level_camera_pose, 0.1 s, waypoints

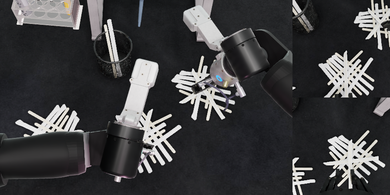R 150 798 359, -11 97 21, 88 -1 47, 23. L -9 796 217, 8 95 30, 96 0 -26, 22. Camera 855, 2 93 38, 100 -2 0
R538699340489597521588499547023 L498699304508595530596500474022

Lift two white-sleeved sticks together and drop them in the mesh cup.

R538699340489597520588499548022 L498699304507596528597500474022
